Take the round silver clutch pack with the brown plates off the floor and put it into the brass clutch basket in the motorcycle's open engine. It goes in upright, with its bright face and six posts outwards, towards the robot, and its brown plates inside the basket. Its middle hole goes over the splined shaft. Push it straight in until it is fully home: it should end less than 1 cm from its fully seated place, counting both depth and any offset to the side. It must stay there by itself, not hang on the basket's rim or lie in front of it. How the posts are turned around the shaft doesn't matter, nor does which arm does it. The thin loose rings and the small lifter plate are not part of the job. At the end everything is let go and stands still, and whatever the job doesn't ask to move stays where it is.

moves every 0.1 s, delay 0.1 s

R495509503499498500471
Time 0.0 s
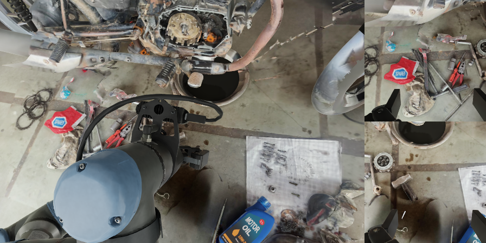C566 R485622286512590543597498476088 L350614320508586550597504477088

R490517505498496500471
R479535510495493500472
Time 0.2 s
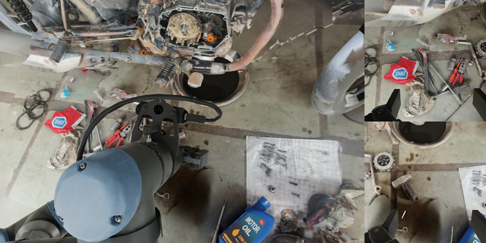C566 R484624287512590542597498477079 L350614320508586550597504477088

R473545513494491499488
R466556517492489499500
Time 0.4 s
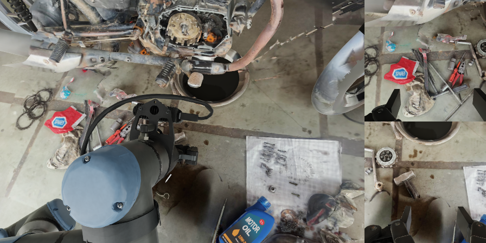C566 R480630288510591540598497482059 L350614320508586550597504477088

R465559518493488499500
R463562518492487500500
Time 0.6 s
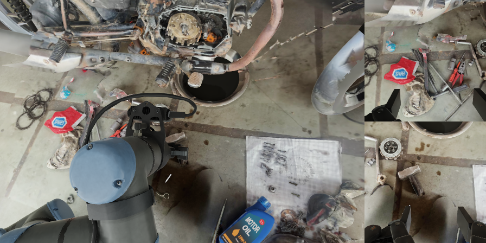C566 R472643292508593535599495491059 L350614320508586550597504477088

R463562518492487500500
R463561518491487499500
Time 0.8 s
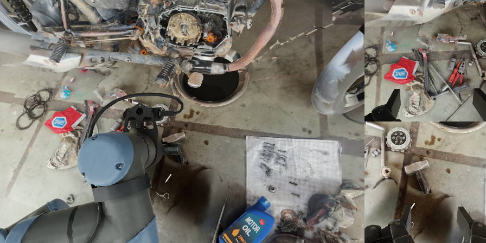C566 R467652295505594532600495497059 L350614320508586550597504477088

R463561518492487499500
R463562517492487499500
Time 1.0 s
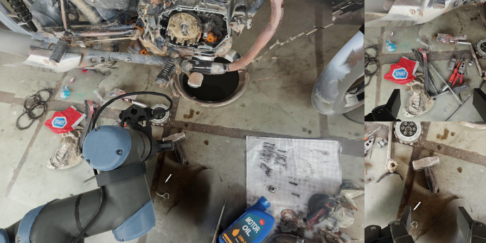C566 R460663298504596527600495506059 L350614320508586550597504477088

R463562517492487500500
R463562518491487499500
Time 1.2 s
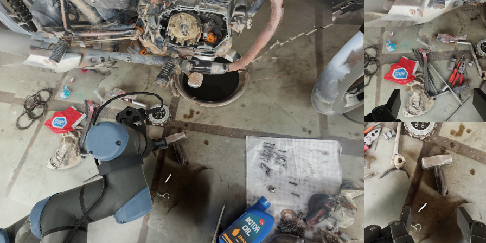C566 R452677302502598522598495516059 L350614320508586550597504477088

R464562518492487499500
R465562522491485499500
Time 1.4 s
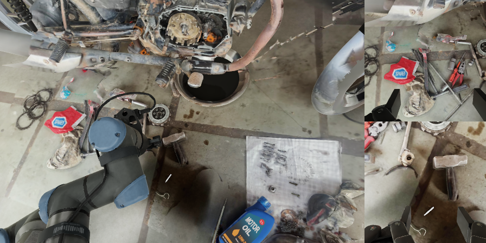C566 R447685304501598518597495523059 L350614320508586550597504477088

R467561524490484499500
R472557534490484499500
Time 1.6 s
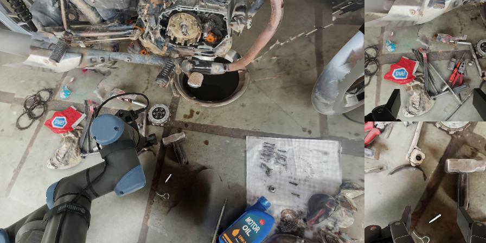C566 R439700309500599510594496535059 L350614320508586550597504477088

R475555540491486499500
R483550550494491500500
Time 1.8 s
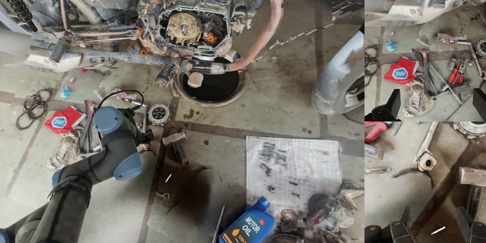C566 R436707314500600506591498542059 L350614320508586550597504477088

R488546555497495500500
R497538562
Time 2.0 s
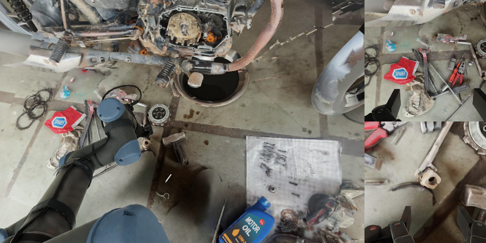C566 R432718325500600501588499547059 L350614320508586550597504477088

R501534565499498500500
R507526563
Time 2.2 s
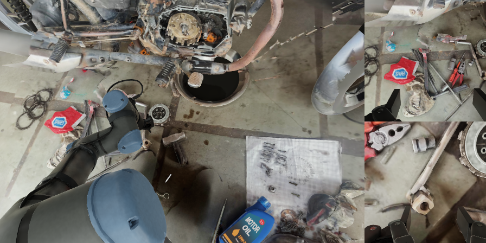C566 R432725337500600501588499548059 L350614320508586550597504477088

R508521558498498500500
R508513542
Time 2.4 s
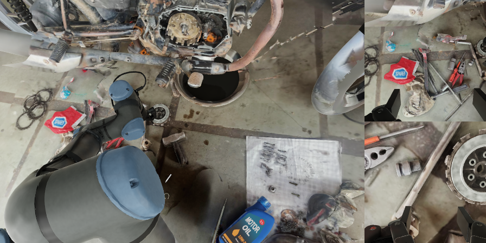C566 R433729348500600500587500549059 L350614320508586550597504477088

R506509531
R503504513
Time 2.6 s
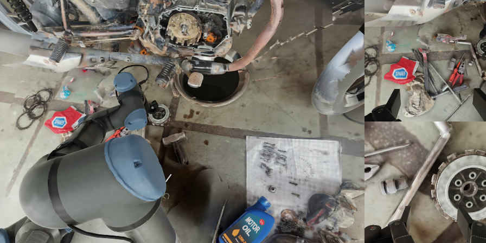C566 R434731354500600500587500549059 L350614320508586550597504477088

R501502507
hold
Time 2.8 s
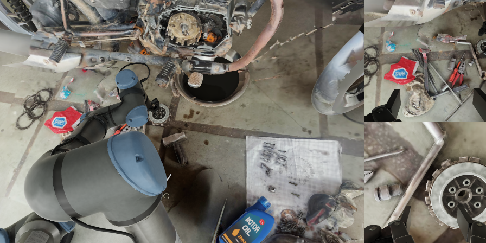C566 R434731355500600500587500549059 L350614320508586550597504477088

hold
R502505506
R505509512
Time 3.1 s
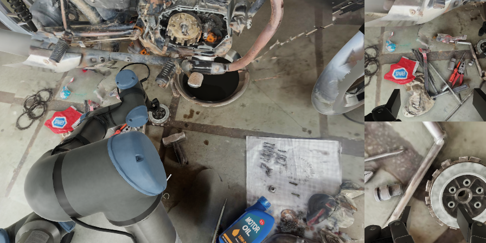C566 R434731356500600500587500549059 L350614320508586550597504477088

R505515513
R504517511
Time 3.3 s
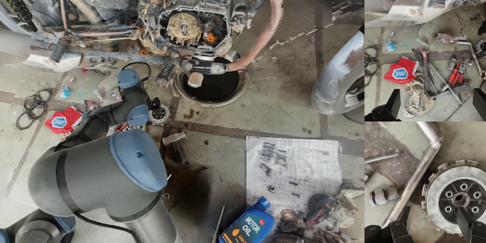C566 R435733358500600500587500549059 L350614320508586550597504477088

R502517505
R501515503
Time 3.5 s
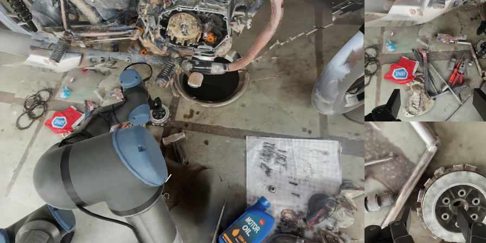C566 R436737360500600500587500549059 L350614320508586550597504477088

R500508500500500500460
R500504500500500500460
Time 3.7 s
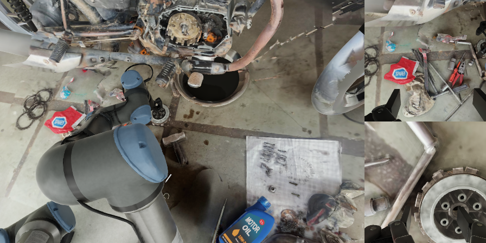C566 R436739360500600500587500549058 L350614320508586550597504477088

R500500500500500500460
R500500500500500500460
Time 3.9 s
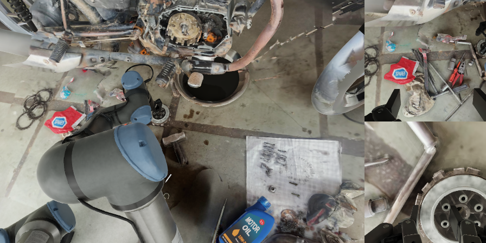C566 R436739360500600500587500549040 L350614320508586550597504477088

R500500500500500500462
R500500500500500500462
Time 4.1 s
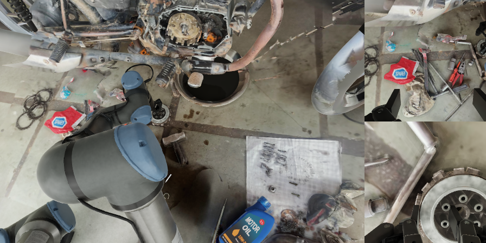C566 R436739360500600500587500549039 L350614320508586550597504477088

R500489499500500500462
R500479499
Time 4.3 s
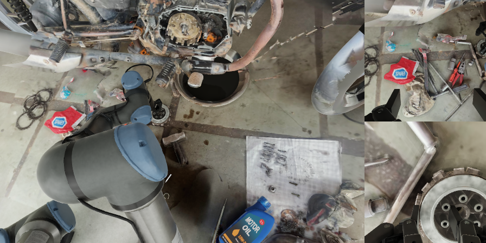C566 R436739360500600499587500549039 L350614320508586550597504477088

R497470487502501500490
R493470476504502501490
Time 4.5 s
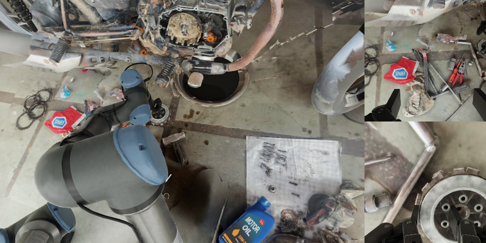C566 R436734359500600499587500549039 L350614320508586550597504477088

R488470455506503501490
R485471444508504501490
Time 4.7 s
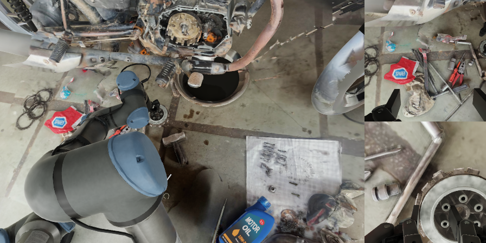C566 R435730353500600502588499548039 L350614320508586550597504477088

R484468434509504501490
R486465435509504501490
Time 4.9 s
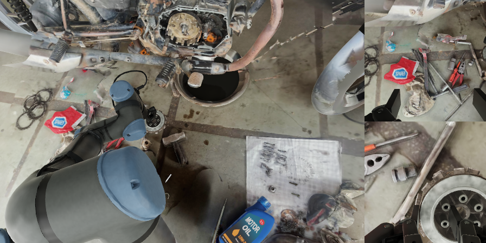C566 R431724339499600508589497545039 L350614320508586550597504477088

R491455442509504501490
R496448448509505501490
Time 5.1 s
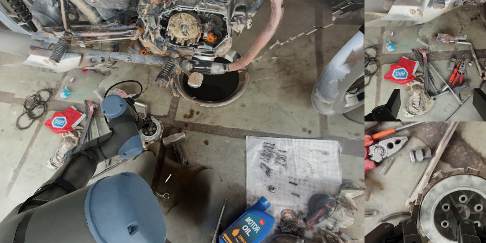C566 R430719330499599512590496544039 L350614320508586550597504477088

R503441464517509503490
R507442474525513504490
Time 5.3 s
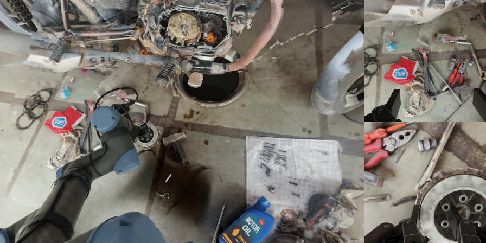C566 R430706319498598520592494539039 L350614320508586550597504477088

R514436488530516504490
R518430493530516504490
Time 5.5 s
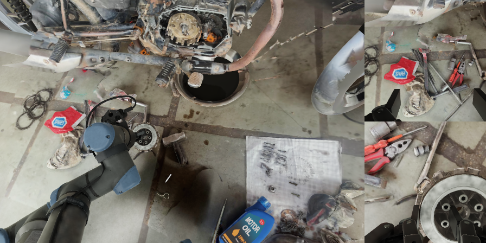C566 R432696316499592539596490528039 L350614320508586550597504477088

R522424500528515504490
R522424500527514504490
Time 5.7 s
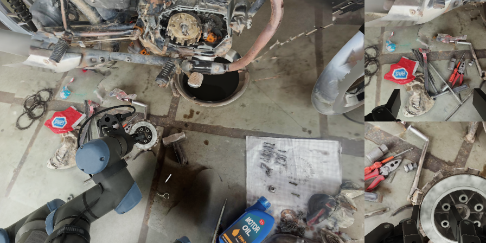C566 R436682316501584555598488516039 L350614320508586550597504477088

R523424502527514504490
R524424501527514504490
